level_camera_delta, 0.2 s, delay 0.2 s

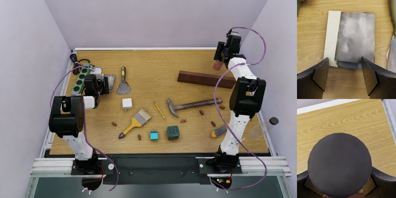R 429 812 757, 20 56 80, 97 -1 -24, 54. L -279 906 612, 0 50 87, 100 0 0, 59. Camera 942, 0 87 50, 100 0 0

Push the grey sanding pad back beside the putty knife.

R498481506508500499459 L504495556501498499499
